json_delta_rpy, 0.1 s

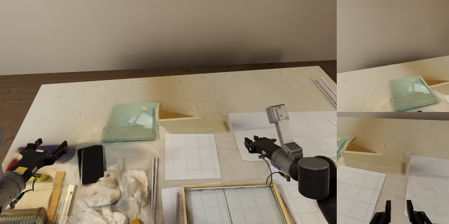R 501 -272 166, 85 15 -51, 15 -99 -4, 24. L 469 326 256, 94 -25 -25, -26 -97 0, 70. Camera 6 17 780, 73 -3 -68, -7 -100 -3

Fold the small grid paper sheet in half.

{"right": {"position": {"x": 6.2, "y": 5.7, "z": -11.1}, "rotation": {"roll": -0.6, "pitch": 2.2, "yaw": -1.3}, "grip": 0.33}}
